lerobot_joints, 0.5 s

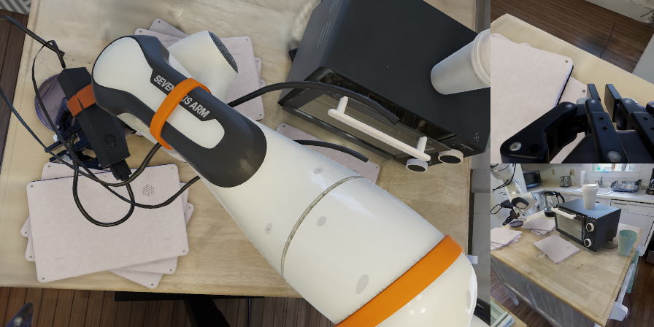R joints -7 47 27 -101 42 123 48, 528 350 50, -36 74 -57, 90 44 1, 14. Camera 454 202 735, 7 -26 -96, -3 -97 26
{"j1.pos": -7.0, "j2.pos": 46.7, "j3.pos": 27.2, "j4.pos": -100.9, "j5.pos": 41.9, "j6.pos": 123.3, "j7.pos": 48.5, "grip.pos": 16}

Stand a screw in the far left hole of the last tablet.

{"j1.pos": -2.8, "j2.pos": 36.8, "j3.pos": 23.8, "j4.pos": -107.8, "j5.pos": 38.1, "j6.pos": 128.7, "j7.pos": 54.5, "grip.pos": 16}
